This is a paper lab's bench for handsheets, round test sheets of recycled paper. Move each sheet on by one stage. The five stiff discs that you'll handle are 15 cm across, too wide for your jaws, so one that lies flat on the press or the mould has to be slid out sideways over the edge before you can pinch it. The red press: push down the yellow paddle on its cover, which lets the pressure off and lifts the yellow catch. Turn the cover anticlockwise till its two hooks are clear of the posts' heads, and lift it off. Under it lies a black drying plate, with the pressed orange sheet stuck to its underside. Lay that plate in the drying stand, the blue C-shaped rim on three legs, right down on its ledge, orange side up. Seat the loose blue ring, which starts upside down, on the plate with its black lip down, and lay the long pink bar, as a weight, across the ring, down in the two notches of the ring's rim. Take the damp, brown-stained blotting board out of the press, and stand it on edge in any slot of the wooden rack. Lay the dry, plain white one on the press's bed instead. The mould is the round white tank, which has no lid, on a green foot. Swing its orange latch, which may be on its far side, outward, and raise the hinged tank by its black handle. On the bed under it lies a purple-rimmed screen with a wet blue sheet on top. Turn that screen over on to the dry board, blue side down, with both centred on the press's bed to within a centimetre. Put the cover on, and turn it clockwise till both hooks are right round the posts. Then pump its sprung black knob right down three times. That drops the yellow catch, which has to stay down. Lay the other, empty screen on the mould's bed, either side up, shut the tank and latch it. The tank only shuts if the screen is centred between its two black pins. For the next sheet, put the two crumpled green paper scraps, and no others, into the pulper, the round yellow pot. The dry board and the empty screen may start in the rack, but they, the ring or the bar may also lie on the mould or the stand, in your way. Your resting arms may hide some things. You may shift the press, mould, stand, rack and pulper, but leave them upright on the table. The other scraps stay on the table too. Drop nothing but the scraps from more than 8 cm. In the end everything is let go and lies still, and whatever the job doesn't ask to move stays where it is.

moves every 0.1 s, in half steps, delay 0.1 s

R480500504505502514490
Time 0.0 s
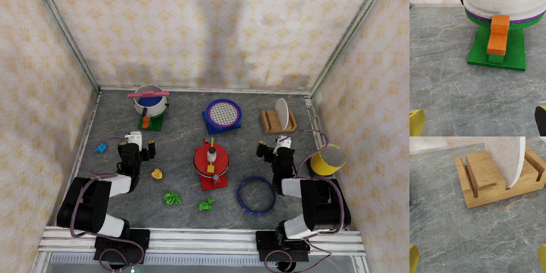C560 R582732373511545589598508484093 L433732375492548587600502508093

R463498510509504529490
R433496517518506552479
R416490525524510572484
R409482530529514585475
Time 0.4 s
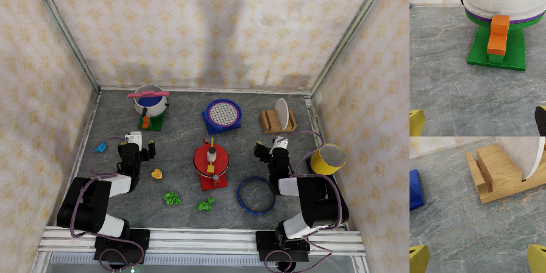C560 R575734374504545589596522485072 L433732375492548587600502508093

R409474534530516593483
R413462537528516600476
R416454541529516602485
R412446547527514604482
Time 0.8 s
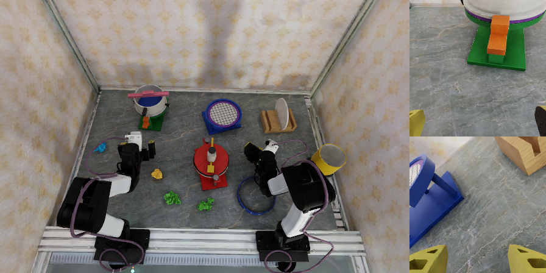C560 R559737375490540591579559483041 L433732375492548587600502508093

R407442550525512606490
R408444548521508606491
R410446545517506607500
R426452538514504593500
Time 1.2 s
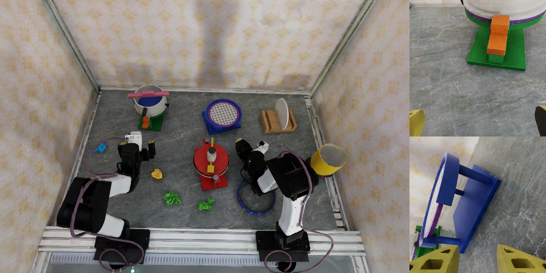C560 R545736380477528593544589484025 L433732375492548587600502508093

R435454531510502581500
R460456522510502557500
R478462518510502537500
R491468513508502523500
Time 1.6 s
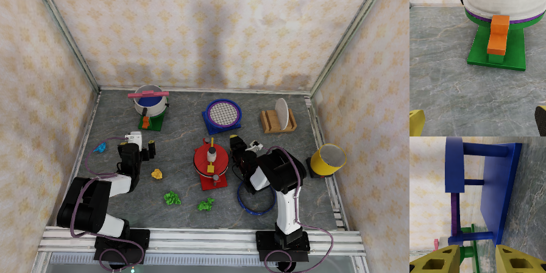C560 R536733383471518594512598485024 L433732375492548587600502508093

R493476513510502515500
R493478511509502511500
R493480511509500507500
R495482509507500505500
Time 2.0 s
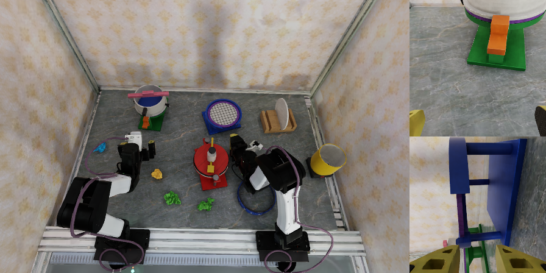C560 R536732384471515594506599486024 L433732375492548587600502508093

R497486506
R498494502
hold
hold
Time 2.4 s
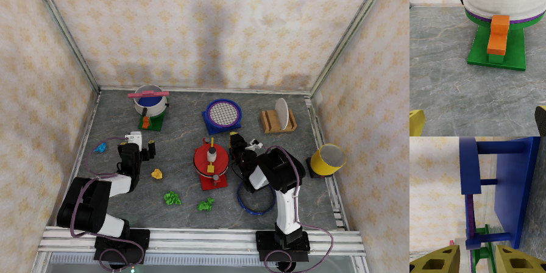C560 R536730385470512595503599489024 L433732375492548587600502508093

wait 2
R499502514502502500500
R501500528502504500500
R497500547504506500500
R496498559506506499500
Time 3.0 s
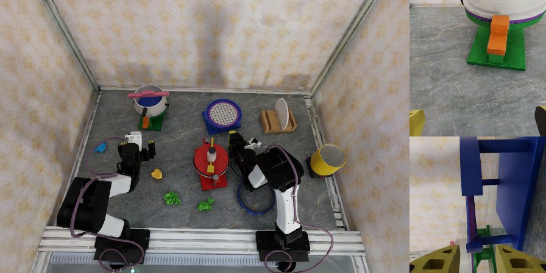C560 R534729387470510595502600491024 L433732375492548587600502508093

R496506559502506498500
R498516555498506496500
R506516540498504496500
R511514529502506498500
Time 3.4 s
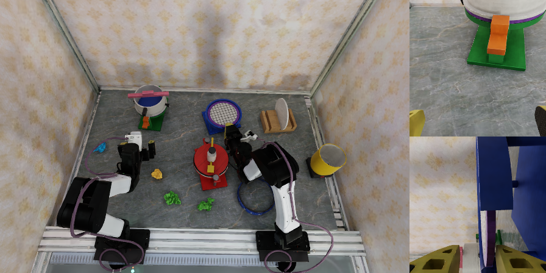C560 R530726396470503595500600496024 L433732375492548587600502508093

R516514516502504496500
R517510510
R517502508
R517498508
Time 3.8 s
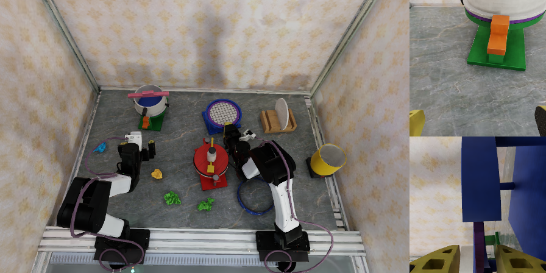C560 R530728398470504595500600496024 L433732375492548587600502508093

R515498509
R515500509
R513502507
R506502503
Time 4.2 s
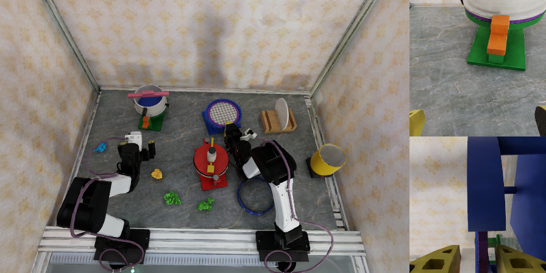C560 R532728398472503596500600497024 L433732375492548587600502508093

hold
hold
hold
R500500500500500500476
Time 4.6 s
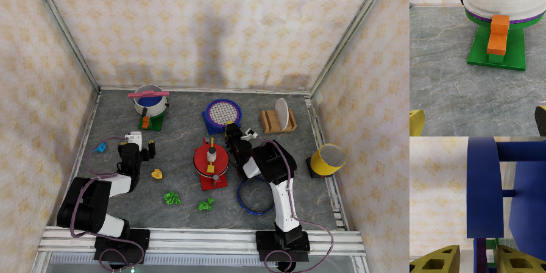C560 R532728399472503596501600497024 L433732375492548587600502508093

R500500500498500500476
R500500500500500500492
R500502500498500500495
R500502500498502500495
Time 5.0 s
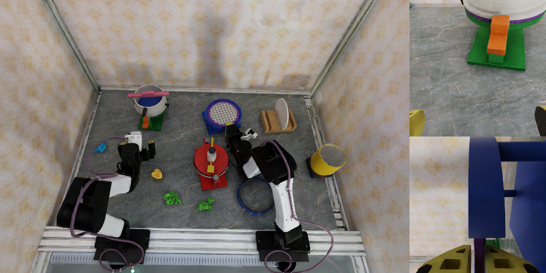C560 R532728399472503596501600498006 L433732375492548587600502508093

R500502500498500500495
R500492500
R500484500
R502454500
R504426500498502498495
R517384494499502490495
R531346491502502482495
R549330485505502471495
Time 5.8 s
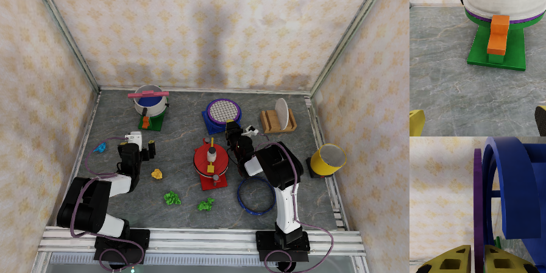C560 R533720399473506596504600495006 L433732375492548587600502508093

R560348478500502460495
R570386473490502445495
R578408472485500433495
R589414471484496423495
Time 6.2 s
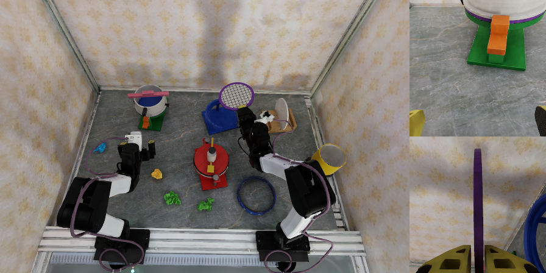C560 R544693398479506597521598499006 L433732375492548587600502508093

R599416468483494417495
R607426461481490413495
R606436457479486412495
R609452450477480410495
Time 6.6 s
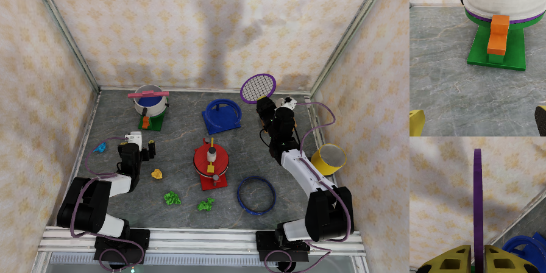C560 R563678396486518597556582492006 L433732375492548587600502508093

R609460448477476410495
R611470444475470412495
R611474442477466416495
R607490443480462420495
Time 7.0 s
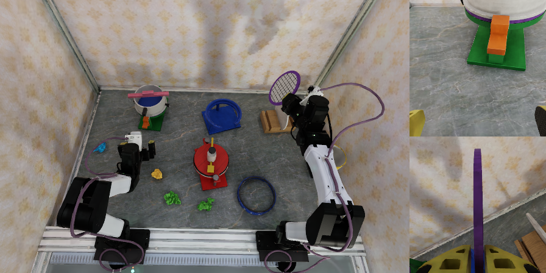C560 R586672392494534594585550487006 L433732375492548587600502508093

R603510447480458424495
R584556457479458434495
R571590467482460446495
R541620490486464459495
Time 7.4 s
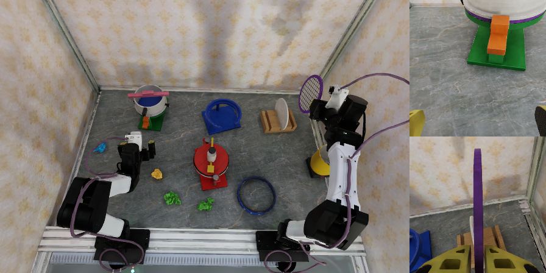C560 R609673385499544590599515493006 L433732375492548587600502508093

R521638510491468471495
R494618563498474482495
R482586602507480487495
R479556607513486491495
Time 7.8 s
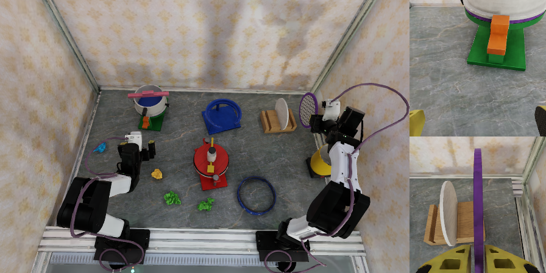C560 R615697387495556583600503504006 L433732375492548587600502508093

R476542597517490490495
R491516565521496490495
R502502542521500492495
R502490524517502494495
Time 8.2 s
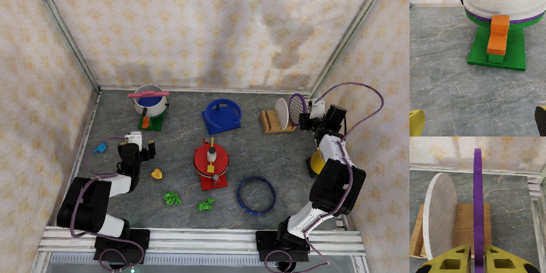C560 R612710399491555583600502510006 L433732375492548587600502508093

R497492512512502497495
R495500507506500499495
R492506503
R490508501
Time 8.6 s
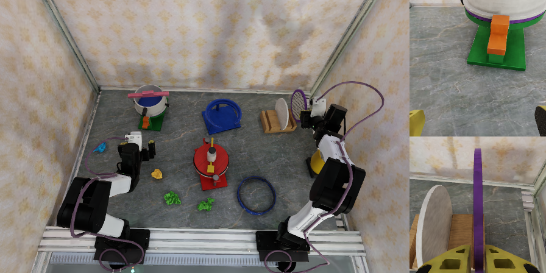C560 R613708401493551586600498509006 L433732375492548587600502508093

R490508501
R492506501
R492502503
R494500503
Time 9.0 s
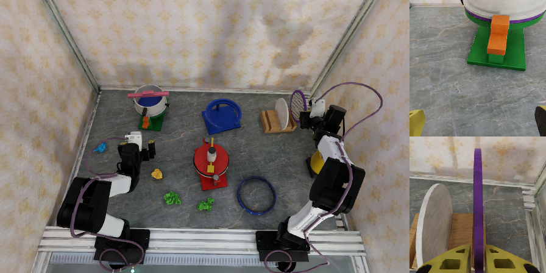C560 R612709401493550586600498510006 L433732375492548587600502508093

R496502500
hold
hold
hold
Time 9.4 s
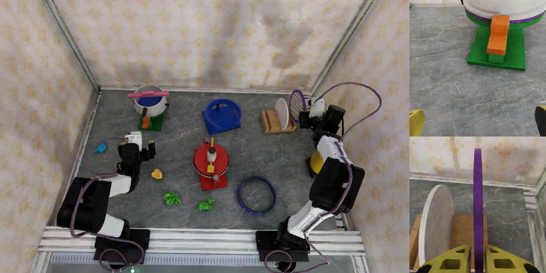C560 R612709401492550586600499510006 L433732375492548587600502508093

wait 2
R500506500
R498512498
R496522498
R496530500
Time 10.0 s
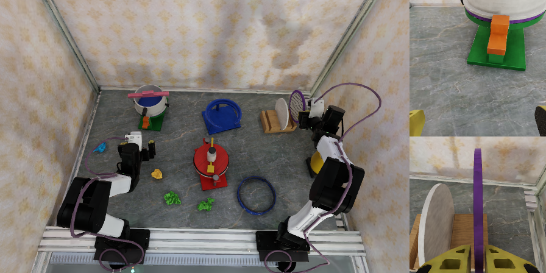C560 R612710401492550586600499510006 L433732375492548587600502508093

R498528502
R500520504
R500508502
hold
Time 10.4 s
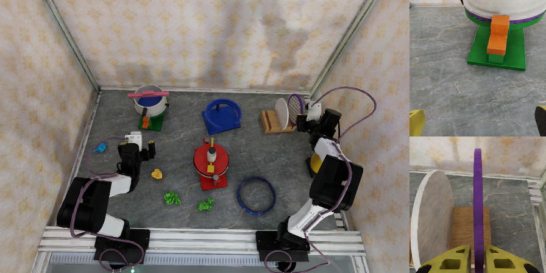C560 R611715400492551586600500510006 L433732375492548587600502508093

R500494504
R500494504
R508496501
R514496501
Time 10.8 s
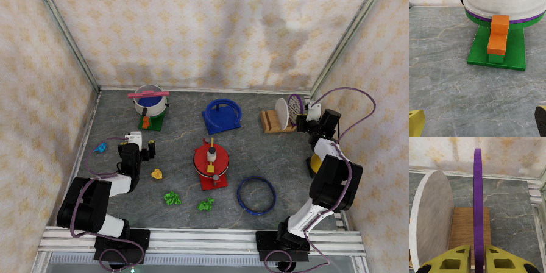C560 R611715401492550586600499510006 L433732375492548587600502508093

R518498502
R520496502
R512498503
R504498504
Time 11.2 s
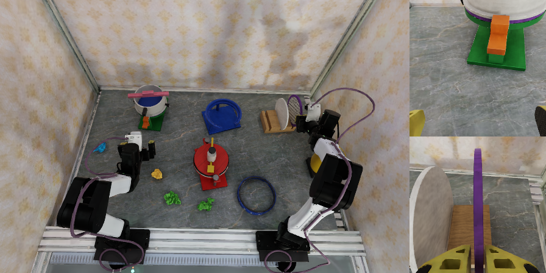C560 R611717401492551585600500509006 L433732375492548587600502508093

R500506504
R496520502
R498528502
R502530502
